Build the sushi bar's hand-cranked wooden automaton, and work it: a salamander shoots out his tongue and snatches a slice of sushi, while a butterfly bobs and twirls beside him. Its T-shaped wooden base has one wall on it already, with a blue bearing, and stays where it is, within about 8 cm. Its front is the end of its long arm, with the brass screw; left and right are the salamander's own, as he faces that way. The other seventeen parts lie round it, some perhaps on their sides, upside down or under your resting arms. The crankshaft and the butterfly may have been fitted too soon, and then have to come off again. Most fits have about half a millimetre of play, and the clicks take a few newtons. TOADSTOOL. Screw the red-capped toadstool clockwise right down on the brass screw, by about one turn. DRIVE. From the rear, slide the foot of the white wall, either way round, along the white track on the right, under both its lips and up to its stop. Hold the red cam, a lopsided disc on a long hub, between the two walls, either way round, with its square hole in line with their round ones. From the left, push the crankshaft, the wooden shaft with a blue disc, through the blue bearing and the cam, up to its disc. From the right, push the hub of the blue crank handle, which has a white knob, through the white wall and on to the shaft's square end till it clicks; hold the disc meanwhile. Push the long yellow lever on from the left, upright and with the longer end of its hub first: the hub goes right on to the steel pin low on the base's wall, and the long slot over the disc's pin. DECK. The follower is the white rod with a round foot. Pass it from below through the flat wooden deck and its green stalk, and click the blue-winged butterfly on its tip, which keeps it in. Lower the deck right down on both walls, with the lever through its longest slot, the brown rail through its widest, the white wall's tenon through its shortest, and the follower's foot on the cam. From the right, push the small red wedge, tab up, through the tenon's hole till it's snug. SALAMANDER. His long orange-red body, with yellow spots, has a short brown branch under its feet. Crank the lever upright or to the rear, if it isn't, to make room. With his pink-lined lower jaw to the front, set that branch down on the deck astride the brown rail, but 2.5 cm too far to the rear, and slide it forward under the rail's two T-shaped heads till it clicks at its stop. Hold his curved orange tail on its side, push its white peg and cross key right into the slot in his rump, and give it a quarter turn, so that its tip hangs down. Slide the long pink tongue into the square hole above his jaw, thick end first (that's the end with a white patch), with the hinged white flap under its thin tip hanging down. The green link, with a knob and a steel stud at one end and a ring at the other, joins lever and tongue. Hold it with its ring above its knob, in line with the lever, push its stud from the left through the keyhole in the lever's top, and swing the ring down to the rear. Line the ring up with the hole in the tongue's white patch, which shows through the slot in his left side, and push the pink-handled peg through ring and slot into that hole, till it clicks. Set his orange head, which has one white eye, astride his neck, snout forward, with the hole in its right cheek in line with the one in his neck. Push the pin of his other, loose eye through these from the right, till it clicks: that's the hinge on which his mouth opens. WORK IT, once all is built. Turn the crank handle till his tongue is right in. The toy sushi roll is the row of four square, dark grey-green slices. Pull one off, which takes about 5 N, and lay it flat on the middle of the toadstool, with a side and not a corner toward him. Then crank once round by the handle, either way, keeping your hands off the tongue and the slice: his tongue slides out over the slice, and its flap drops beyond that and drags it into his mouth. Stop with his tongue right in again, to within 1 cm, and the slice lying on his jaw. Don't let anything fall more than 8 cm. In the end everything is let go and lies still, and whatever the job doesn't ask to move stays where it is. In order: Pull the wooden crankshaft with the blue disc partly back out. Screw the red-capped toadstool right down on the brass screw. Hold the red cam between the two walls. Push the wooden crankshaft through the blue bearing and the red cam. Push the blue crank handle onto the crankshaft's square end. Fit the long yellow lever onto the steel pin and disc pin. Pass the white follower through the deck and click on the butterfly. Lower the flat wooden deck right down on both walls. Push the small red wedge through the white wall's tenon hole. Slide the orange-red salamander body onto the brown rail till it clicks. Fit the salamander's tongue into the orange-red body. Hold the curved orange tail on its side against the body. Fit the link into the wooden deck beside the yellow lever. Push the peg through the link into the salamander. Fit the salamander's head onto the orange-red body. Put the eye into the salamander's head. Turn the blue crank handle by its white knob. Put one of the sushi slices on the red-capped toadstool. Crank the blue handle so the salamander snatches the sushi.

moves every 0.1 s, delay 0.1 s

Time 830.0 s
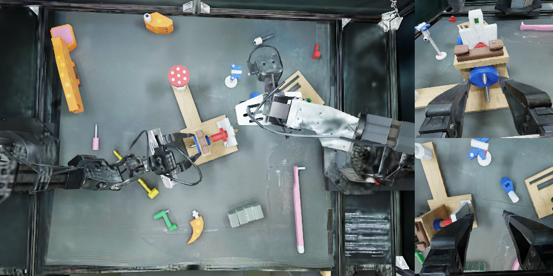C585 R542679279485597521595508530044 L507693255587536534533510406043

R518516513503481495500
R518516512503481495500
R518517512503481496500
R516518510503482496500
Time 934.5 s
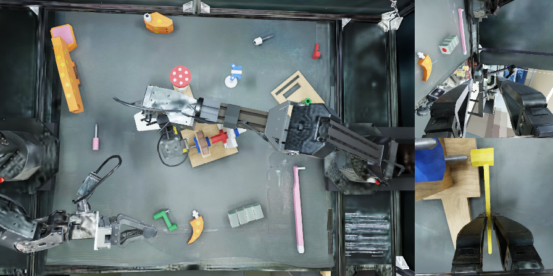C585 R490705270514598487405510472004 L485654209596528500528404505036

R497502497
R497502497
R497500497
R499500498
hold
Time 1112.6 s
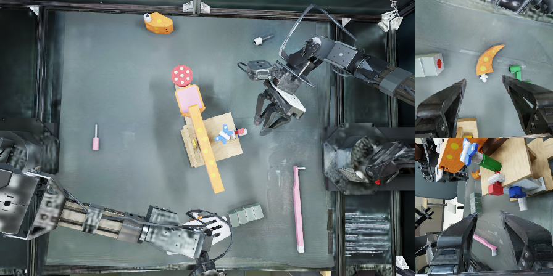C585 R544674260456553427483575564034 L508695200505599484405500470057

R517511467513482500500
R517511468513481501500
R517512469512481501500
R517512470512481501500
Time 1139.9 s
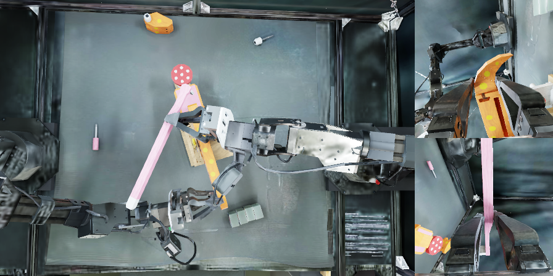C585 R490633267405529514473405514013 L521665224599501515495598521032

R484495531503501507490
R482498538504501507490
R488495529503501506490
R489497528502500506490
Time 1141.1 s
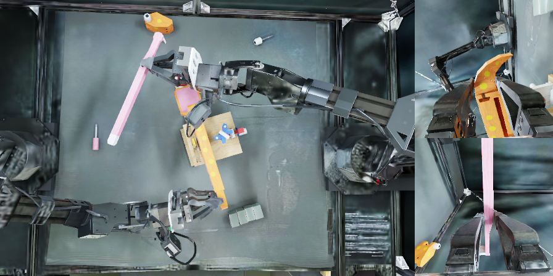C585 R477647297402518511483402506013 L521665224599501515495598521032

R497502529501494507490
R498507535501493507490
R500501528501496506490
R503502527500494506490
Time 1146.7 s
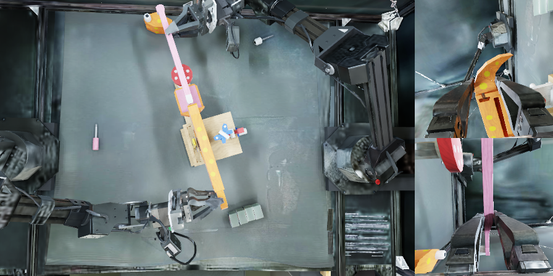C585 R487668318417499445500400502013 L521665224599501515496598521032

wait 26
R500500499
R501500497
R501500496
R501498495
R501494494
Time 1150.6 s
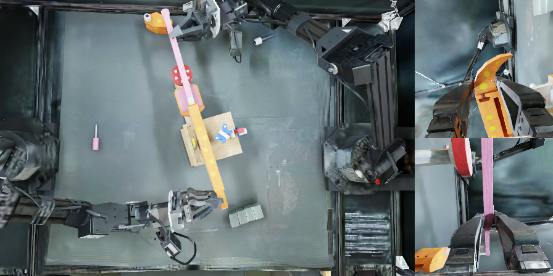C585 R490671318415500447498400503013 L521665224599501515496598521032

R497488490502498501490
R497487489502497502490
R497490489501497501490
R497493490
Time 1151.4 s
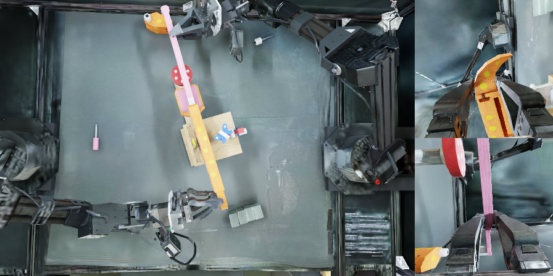C585 R490668317415500447499400501013 L521665223599501515496598521032

R497500492
R497501492
R497502492
R497501492
R497502492
R497501493
R497502492
R497501492
R497501494
R497501496
R497500497
R497502499
R497502501500500500490
R497503502
R498504504
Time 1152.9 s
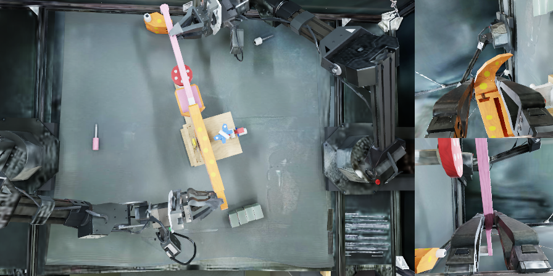C585 R490667317416500446500400501013 L521665223599501515496598521032

R498503506
R498505506
R499507508
R500508509
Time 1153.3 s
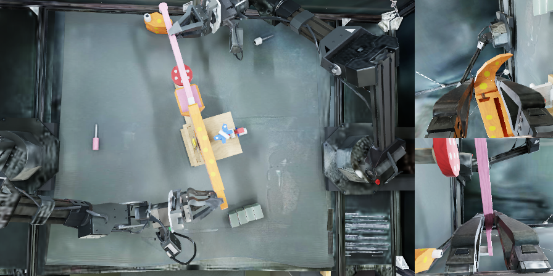C585 R489665317416500445501400499013 L521665224599501516495598520032

R500510509498502499490
R500510509498503499490
R500510508499503499490
R501511509498503499490
R500510509499503499490
R501510509499502498490
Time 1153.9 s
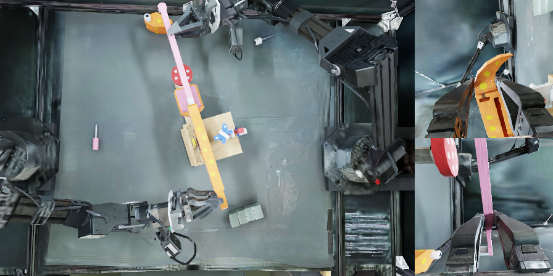C585 R489666317416499445500400500013 L521665224599501516496598520032

R502506509
R502503508
R503500507
R503500506
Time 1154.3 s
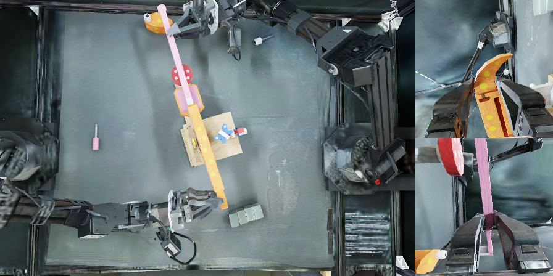C585 R488668317416500446499400501013 L521665224599501516496598520032

R502500505
R502499504
R502500503
R501499502
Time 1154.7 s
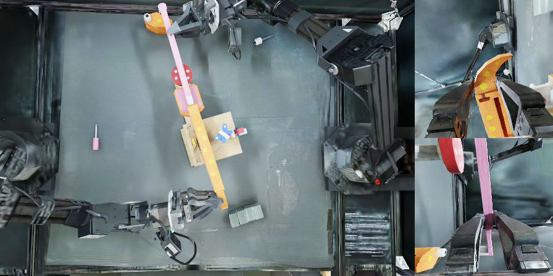C585 R489667318416501446499400500013 L521665224599501516496598521032

hold
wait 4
R499500500498500499490
R498501499496499498490
R497501500495499498490
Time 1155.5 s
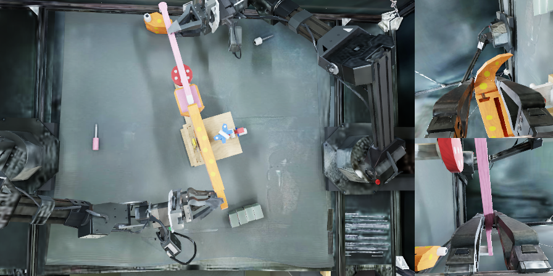C585 R489668319416501446498400503013 L521665224599501516496598521032

R496500498495498499490
R496500497495498499490
R497499497495498499490
R497499496497499500490
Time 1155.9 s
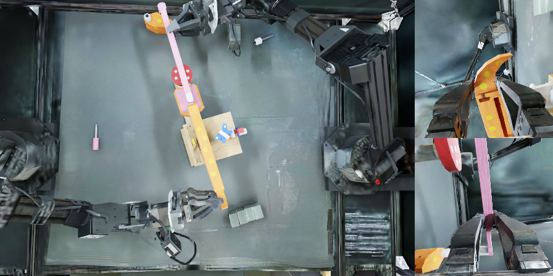C585 R488668320416499445495400508013 L521665224599501516496598521032

R498499496
R498499496
R498500496
R498500495
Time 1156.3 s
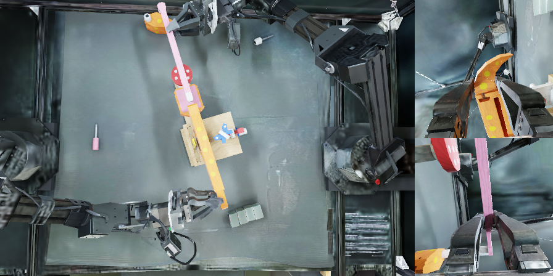C585 R488668320416498446496401510013 L521665224599501516496598521032

R499500496
R499500496
R499501497
R499500498
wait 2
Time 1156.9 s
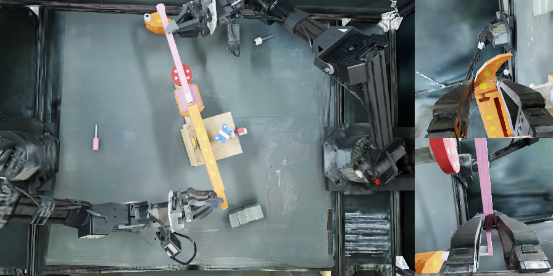C585 R487668319416498445496401510013 L521665224599501515496598521032

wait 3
R501500499
R502500498
R502499497
R502496497
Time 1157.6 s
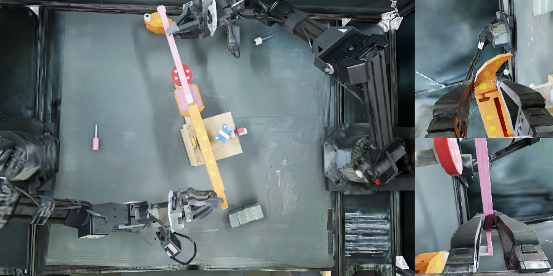C585 R488669318416498445495401511013 L521665224599501515496598521032

R501494495
R501492495
R501489495
R500488495
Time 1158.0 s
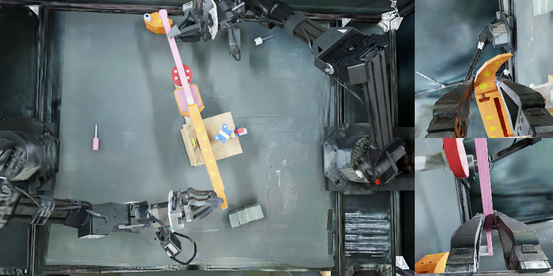C585 R489671317416498446494401511013 L521665224599501515496598521032

R500487494
R500488493
R500488492
R499488493
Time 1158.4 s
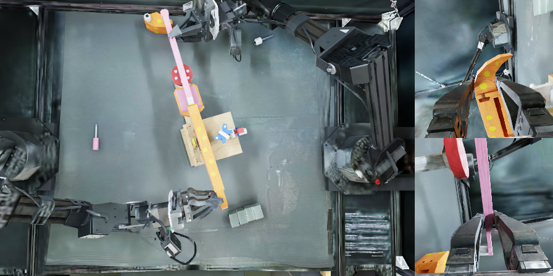C585 R489671317415498447495401511013 L521665224599501515496598521032

R498488493502498501490
R498488493502498501490
R498488493502498501490
R498490493
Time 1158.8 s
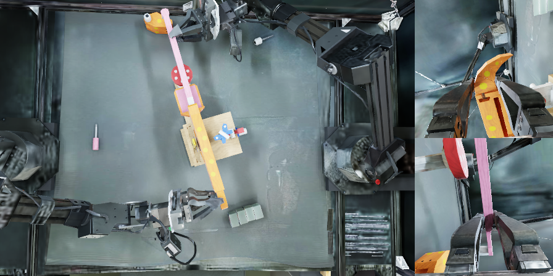C585 R489670317415499447495401510013 L521665224599501515496598521032

R498493493
R498497494
R498499493
R498500494
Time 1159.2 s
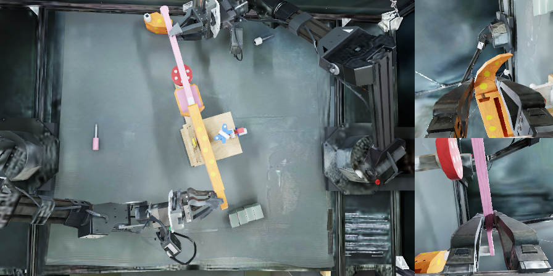C585 R490668317415498447496401509013 L521665224599501515496598521032

R498500495
R498501495
R498500495
R498501495
R498501495
R498500496
R498501495
R498501495
R498501495
R498501495
R498501495
R499499498501499501490
R500499501501500501490
hold
R501498503501501501490
R501498505
R501499507501502501490
R502498509501503501490
R502498509500503501490
R501498508
R502498509499503500490
R501498508498502500490
R502497509497503500490
R502497508498502500490
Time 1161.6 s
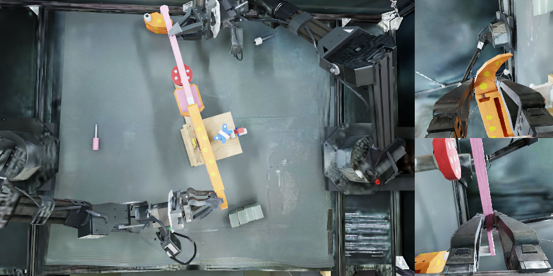C585 R489667317416497446496401512013 L521665224599501516496598520032

R502500510
R505501515500504500490
R505500515500504500490
R505500515500504500490
R505500514500504500490
R504500513500504500490
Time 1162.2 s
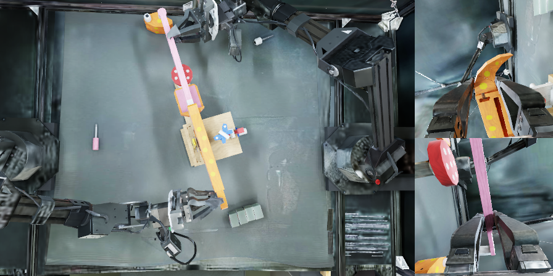C585 R489667316416497446496401513013 L521665224599501516496598520032

R504501511
R503501506
R502501503
hold
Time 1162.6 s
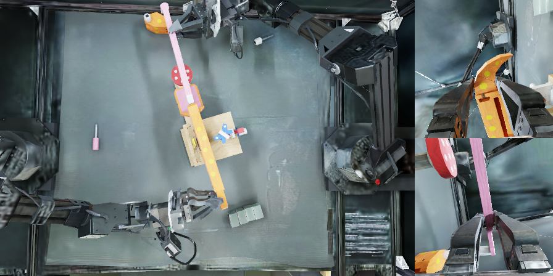C585 R489667319414497449496401513013 L521665224599501516496598520032

hold
hold
R499502498500499499490
R499502497499499498490
R498502496
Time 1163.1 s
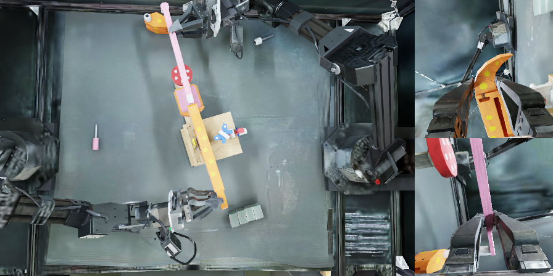C585 R490667319414497448496401513013 L521665224599501516496598521032

R498501494499498499490
R498501492499497499490
R497501490499497500490
R497501489500496500490
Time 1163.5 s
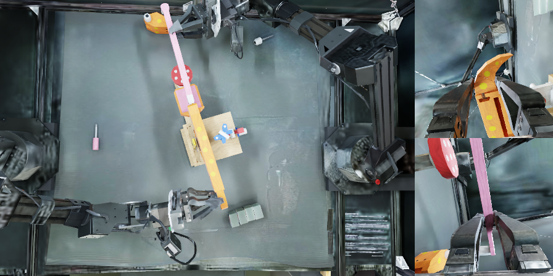C585 R490667318415497448495401513013 L521665224599501516496598521032

R496501488500496500490
R495501487500496500490
R495501486500496499490
R496502489500497499490
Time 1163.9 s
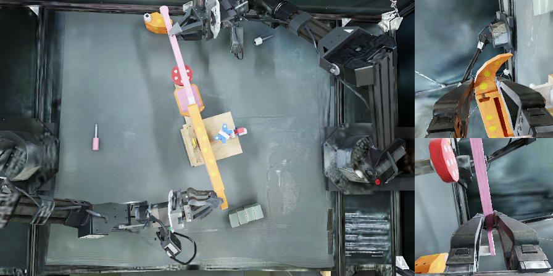C585 R489667316416497446495401513013 L521665224599501516496598521032

R497502492
R497501492
R497501493
R497501493
R498500494
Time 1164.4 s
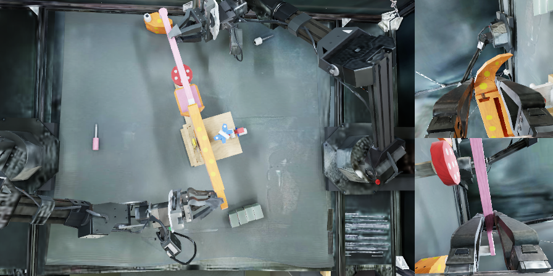C585 R489668315417498445494401513013 L521665224599501516496598521032

R499500497
R499500498
hold
R500499498
R502498498499501500490
R502498496
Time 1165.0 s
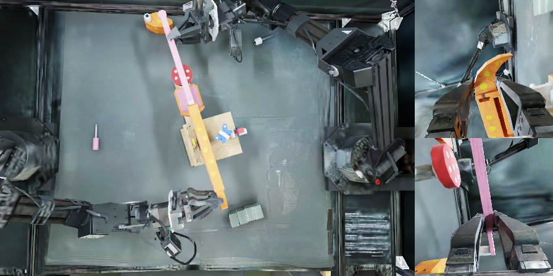C585 R489668314417498445494401513013 L521665224599501515496598521032

R502496495
R502495494
R502495492
R502496491
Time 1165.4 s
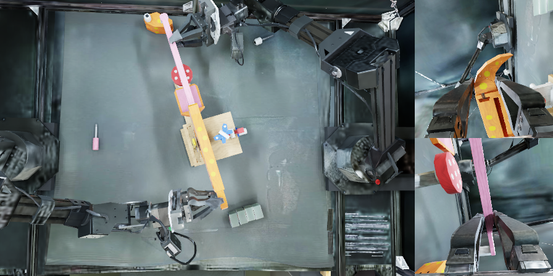C585 R490668312417498445493401514013 L521665224599501515495598521032

R502496490
R502497490
R502497491
R502497491
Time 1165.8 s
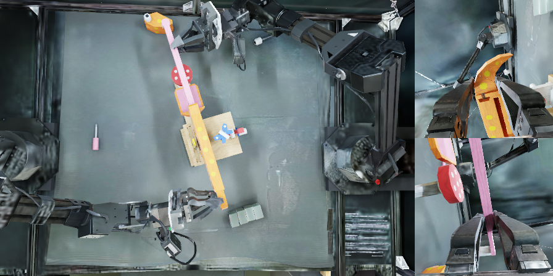C585 R491668309417498445493401514013 L521665224599501515495598521032

R502497492
R501496495
R501498494
R501498493
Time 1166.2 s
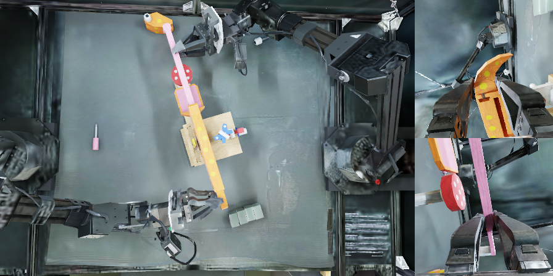C585 R492668306417498445493401514013 L521665224599501515496598521032

R501498495
R501499496
R501500497
R501501497
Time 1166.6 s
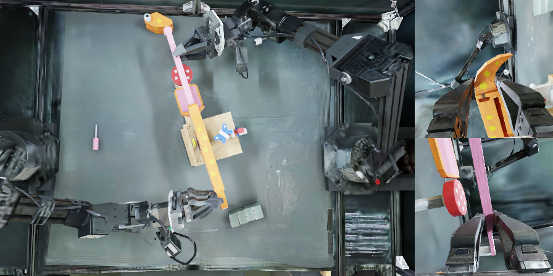C585 R492668304417498445493401514013 L521665224599501515496598521032

R501502499
R500502499
hold
hold
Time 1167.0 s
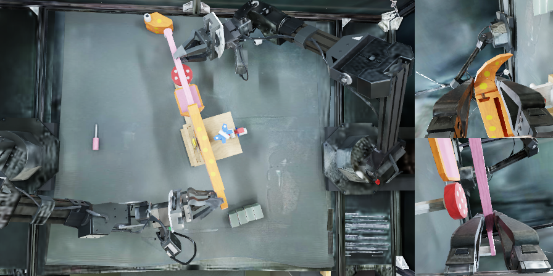C585 R492668304417498445493401514013 L521665224599501515496598521032

hold
hold
hold
hold
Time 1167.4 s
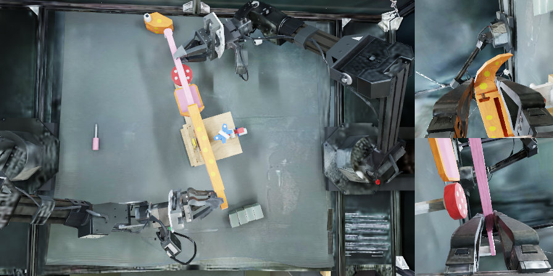C585 R492668304417497445494401514013 L521665224599501515496598521032

hold
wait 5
R501499499
R501498498
R501497496
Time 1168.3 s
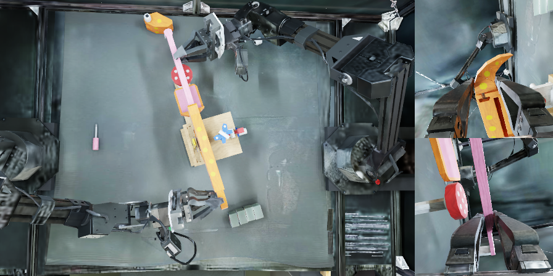C585 R492668304416498446494401513013 L521665224599501516496598521032

R502496493
R503497490
R503496487
R503497487
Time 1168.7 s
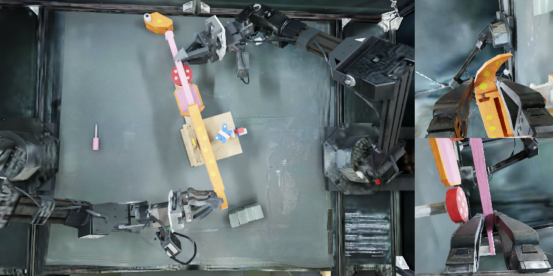C585 R493668301416498446494401513013 L521665224599501516496598521032

R504497486
R504497484
R504497482
R503497482
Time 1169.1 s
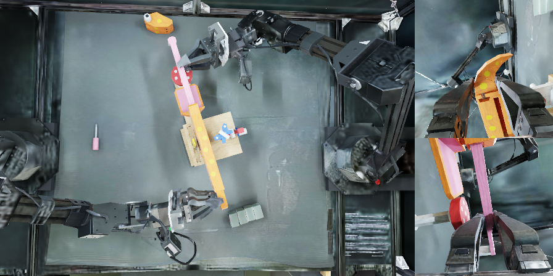C585 R495668298416498446494401513013 L521665224599501515496598521032

R503498482
R503498482
R504498483
R504498482
